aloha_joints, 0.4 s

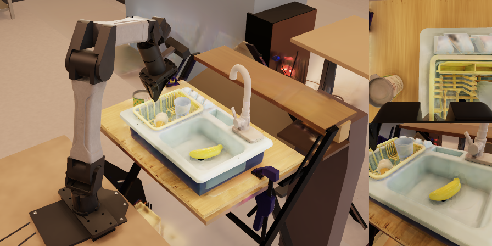R joints 29 105 89 -54 6 28, 341 190 104, 35 7 -93, 1 -100 -7, 6. Camera -317 -825 826, 50 66 -56, 80 -61 0
[0.502, 1.835, 1.560, -0.940, 0.107, 0.491, 0.08]

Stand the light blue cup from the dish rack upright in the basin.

[0.502, 1.829, 1.546, -0.936, 0.111, 0.493, 0.00]
